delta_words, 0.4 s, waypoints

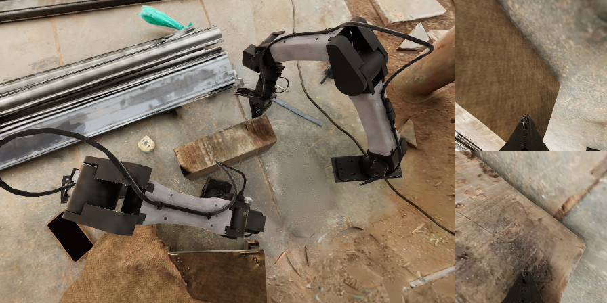R 128 743 311, -19 77 -61, 60 58 55, 0. L -26 700 68, -19 85 48, -35 40 -85, 0. Camera 828, 4 97 24, 100 -4 0

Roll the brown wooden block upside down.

R right 26 up 10 near 41 tipnear 4 ccw 5 tipright 6 L left 4 up 13 away 1 tipaway 2 ccw 4 tipright 6
